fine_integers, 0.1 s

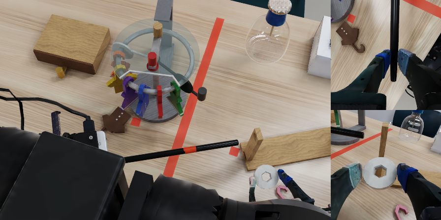R 225 -179 88, 86 50 -8, 51 -85 14, 43. L 145 116 109, 37 -43 -83, -87 -47 -15, 10. Camera -49 -77 800, 43 14 -89, 31 -95 0
22465,-17877,8771,-20163,-6969,-19381,4317,14486,11600,10861,24117,-15138,8408,1035

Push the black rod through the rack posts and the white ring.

22596,-18507,9126,-19610,-7342,-19588,0,14919,10370,11327,23935,-14976,8655,0
